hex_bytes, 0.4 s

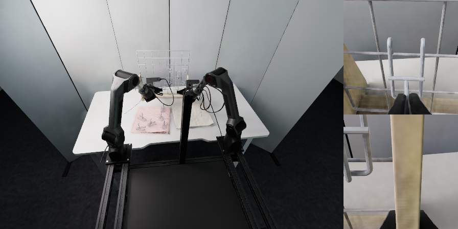R 121 692 980, 0 41 91, 100 -1 0, 11. L -151 655 952, -9 37 92, 100 1 9, 2. Camera 780, 0 70 72, 100 0 0

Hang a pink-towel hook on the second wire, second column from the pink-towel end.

800800800800800800FFF7F481687381B8197F7FFF
